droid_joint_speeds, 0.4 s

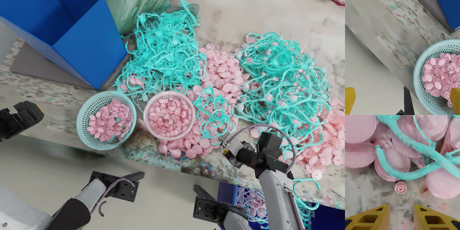R joints -13 81 41 -39 -23 -71, 257 -218 47, 26 35 -90, 87 -49 6, 21. L joints 58 76 98 -85 6 10, 160 450 310, 33 32 -89, 72 -69 1, 94. Camera 151 3 752, 27 6 -96, 22 -98 0

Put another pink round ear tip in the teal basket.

[0.00, 0.07, -0.08, 0.15, -0.01, 0.00, 0.78, 0.00, 0.00, 0.00, 0.00, 0.00, 0.00, 0.00]
